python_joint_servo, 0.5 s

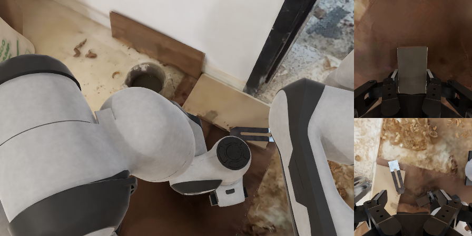R joints -1 -41 0 -154 0 113 45, 328 -237 303, 0 0 -100, -100 2 0, 85. L joints -34 12 -17 -155 15 167 44, 229 -94 23, 0 -1 -100, -44 90 0, 43. Camera 59 -19 946, 34 8 -94, 24 -97 0
right.servo_j([-0.012, -0.715, -0.007, -2.692, 0.000, 1.977, 0.786])
right.gripper.move(0.085)
left.servo_j([-0.589, 0.217, -0.305, -2.713, 0.254, 2.914, 0.768])
left.gripper.move(0.043)

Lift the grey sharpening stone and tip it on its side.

right.gripper.move(0.083)
left.servo_j([-0.526, -0.204, -0.383, -2.759, -0.398, 2.586, 1.290])
left.gripper.move(0.003)
